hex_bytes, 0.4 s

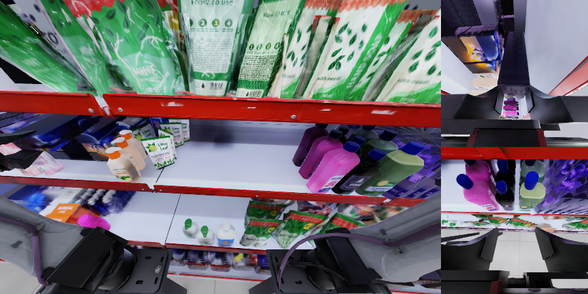R 516 203 159, 0 56 83, 100 1 0, 87. L -537 210 298, 9 -3 100, 6 -100 -3, 45. Camera 417, 1 61 79, 100 -1 0

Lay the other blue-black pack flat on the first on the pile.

8008008008008008000008477E88768317C27D5FFF
